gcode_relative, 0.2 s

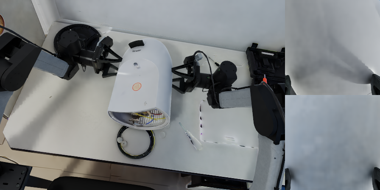R 415 -116 105, -5 100 0, 9 0 -100, 94. L 424 88 98, -8 -100 0, -11 1 99, 95. Camera -9 2 720, 47 -3 -88, 14 -98 11

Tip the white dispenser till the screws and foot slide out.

T1 G91 G1 X0.4 Y0.3 Z1.2 A0.3 B-0.7 C0.0 S93.8
T2 G91 G1 X-0.6 Y-0.5 Z1.4 A-0.2 B-0.5 C0.0 S93.5
